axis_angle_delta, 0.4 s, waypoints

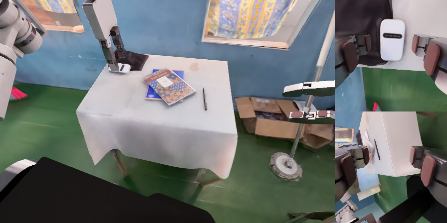R 548 -260 99, 22 79 -57, -15 -55 -82, 101. L 652 480 50, 8 -4 -100, -98 -17 -7, 101. Base. Head 19 50. Camera 59 19 503, 61 21 -76, 32 -95 0

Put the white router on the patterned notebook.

right position: 0.0 0.0 0.1; rotation: -0.84 -0.52 -0.13 0.2
left position: -0.2 0.6 -0.1; gripper: 10.1
base: 0.0 0.0 0.0
head: -0.1 0.0
